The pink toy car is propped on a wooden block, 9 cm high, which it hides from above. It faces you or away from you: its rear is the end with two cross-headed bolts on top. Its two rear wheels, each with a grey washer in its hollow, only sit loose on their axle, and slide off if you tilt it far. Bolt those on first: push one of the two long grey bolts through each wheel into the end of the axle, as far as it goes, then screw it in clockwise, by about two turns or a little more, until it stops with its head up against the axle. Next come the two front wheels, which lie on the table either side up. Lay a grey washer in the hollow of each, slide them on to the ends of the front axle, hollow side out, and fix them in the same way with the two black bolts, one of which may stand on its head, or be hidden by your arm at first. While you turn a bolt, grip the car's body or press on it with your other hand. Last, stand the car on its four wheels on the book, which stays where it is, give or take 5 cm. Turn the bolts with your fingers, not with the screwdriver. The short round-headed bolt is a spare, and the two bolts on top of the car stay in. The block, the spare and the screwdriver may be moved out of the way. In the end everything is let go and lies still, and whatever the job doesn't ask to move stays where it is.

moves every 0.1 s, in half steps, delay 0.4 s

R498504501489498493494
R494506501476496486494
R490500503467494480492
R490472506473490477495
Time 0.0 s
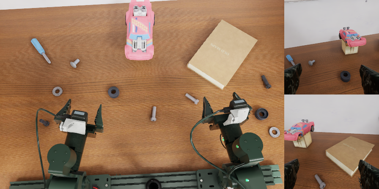C571 R559677310484510598599502516094 L454676304515507599598511484094

R488468511474488476492
R485474513473486474494
R482478517472484475492
R481480520473484477494
R483480523474482476492
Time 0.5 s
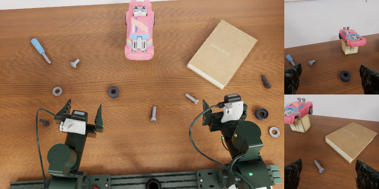C571 R558683310485536592598496518084 L454676304515507599598511484094

R483484526474482476494
R482486529474480478492
R480488530474480478494
R480492533474478478492
R478494534475478480494
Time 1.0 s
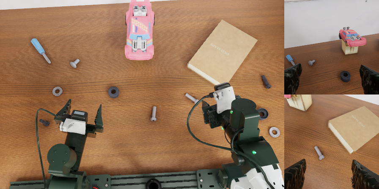C571 R556687312485563576595487529071 L454676304515507599598511484094

R479498535475476480491
R479502535473476481494
R476506539474476483492
R476510539474474483494
R477518536472474484492
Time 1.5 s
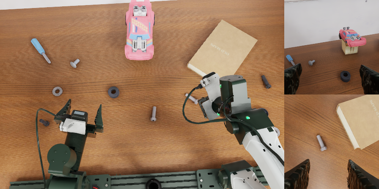C571 R554692314488584552588485545059 L454676304515507599598511484094

R477520536473474485494
R478522534474476487492
R479520531478478490494
R482516529483480491500
R484504525493484495500
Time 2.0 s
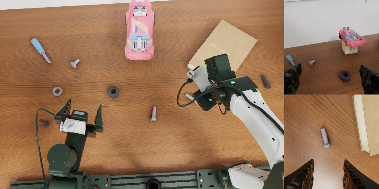C571 R551699318493596525579490560047 L454676304515507599598511484094

R487502521495486496494
R487502521496488498494
R487506521494490497500
R488506519494490497500
R487506521494490497500
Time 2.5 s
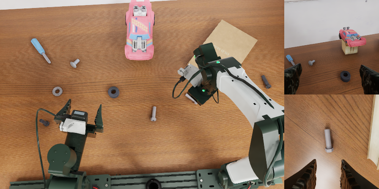C571 R548705320497600508572496570039 L454676304515507599598511484094

R487506521494490497500
R489502520496490498500
R489496518502492499500
R489492518504494500500
R489492518504496500500
